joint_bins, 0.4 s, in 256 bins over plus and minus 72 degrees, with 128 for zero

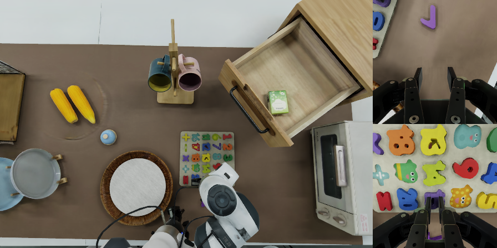R joints 29 1 7 -141 2 141 38, 376 -98 25, 0 1 -100, -1 -100 -1, 15. L joints -27 -14 -37 -154 -26 155 31, 242 -5 48, 9 -25 -96, -94 -35 0, 42. Camera 481 -15 859, 15 0 -99, 1 -100 0

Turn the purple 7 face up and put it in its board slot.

127 115 119 115 197 140 117 54 128 128 128 128 128 128 128 123
